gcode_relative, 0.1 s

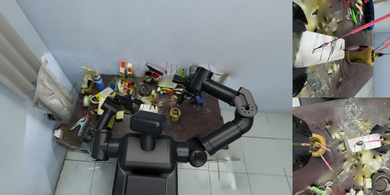R 400 -198 238, -8 27 -96, 95 -26 -15, 5. L 417 59 36, -4 -87 -50, -100 5 0, 63. Camera -181 2 1260, 50 3 -86, 7 -100 1

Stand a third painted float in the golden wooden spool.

T1 G91 G1 X0.3 Y-0.1 Z-2.0 A0.0 B0.0 C0.0 S0.0
T2 G91 G1 X0.0 Y0.0 Z0.0 A0.0 B0.0 C0.0 S21.7
